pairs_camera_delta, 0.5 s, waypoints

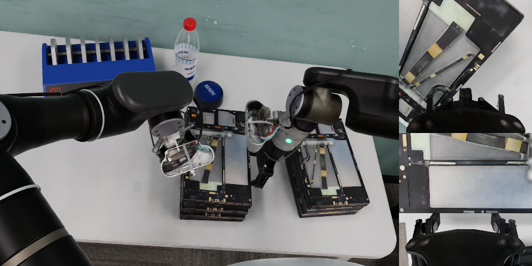R 126 78 931, -31 50 81, 2 -85 53, 70. L -46 49 927, 8 37 93, -82 56 -15, 0. Camera 932, 13 -52 -84

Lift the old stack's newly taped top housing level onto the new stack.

R: position x=+51 y=-15 z=-9 rotation rx=+1.0 ry=-1.9 rz=-0.9 | L: position x=+70 y=-9 z=-11 rotation rx=+1.9 ry=+3.0 rz=-1.9
